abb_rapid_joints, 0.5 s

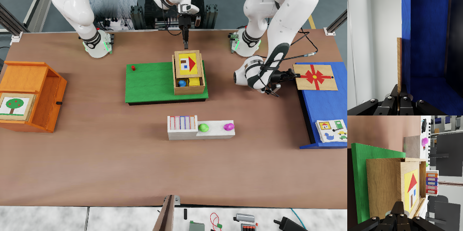R joints -38 -42 130 -109 -45 121 36, 128 93 188, 93 6 -37, 37 2 93, 0. L joints 1 19 -15 -151 76 83 -82, 323 720 172, -1 100 0, 0 0 -100, 5. Camera 853 32 1049, -32 -1 -95, 0 100 -1
T_ROB_R: MoveAbsJ [-38.1,-41.6,130.4,-109.0,-44.9,120.9,36.1], vmax, fine, tool0;
T_ROB_R: g_MoveTo 0.3;
T_ROB_L: MoveAbsJ [0.6,18.8,-15.4,-151.4,76.2,82.5,-82.3], vmax, fine, tool0;
T_ROB_L: g_MoveTo 5.3;

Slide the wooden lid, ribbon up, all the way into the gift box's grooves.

T_ROB_R: MoveAbsJ [-40.2,-41.8,128.8,-110.2,-46.5,124.6,36.1], vmax, fine, tool0;
T_ROB_L: g_MoveTo 0.4;
